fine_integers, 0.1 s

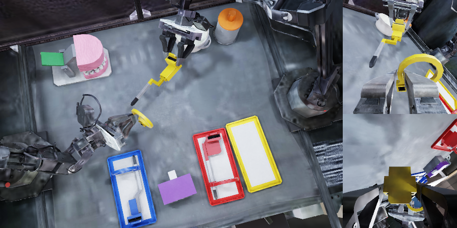R 199 -67 109, -69 34 -63, -70 -51 50, 44. L 52 87 106, 47 -84 -27, -59 -53 61, 8. Camera -159 20 887, 24 -5 -97, -23 -97 -1
19882,-6668,10872,23010,-15039,-12975,4360,5195,8712,10623,19254,-3561,9533,777

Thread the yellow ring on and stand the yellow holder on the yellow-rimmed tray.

19643,-6609,11173,23019,-15006,-12951,0,6595,11113,9613,19217,-4460,10776,0
